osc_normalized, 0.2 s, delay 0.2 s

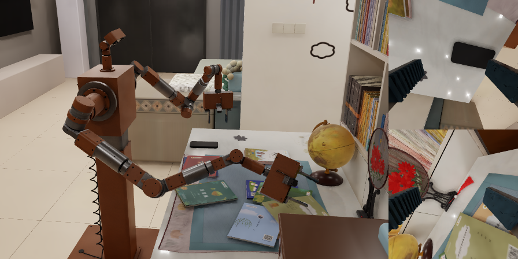R 846 -393 167, 92 -20 -33, -38 -52 -77, 88. L 469 411 153, 1 0 -100, -97 -26 -1, 88. Base. Head 0 52. Camera 585 -1723 877, -11 93 -34, 99 11 0

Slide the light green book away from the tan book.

[0.027, 0.116, -0.079, 0.208, 0.034, -0.113, -1.00, 0.000, 0.000, 0.000, 0.000, 0.000, 0.000, -0.99, 0.000, 0.000, 0.000, 0.000, 0.000]
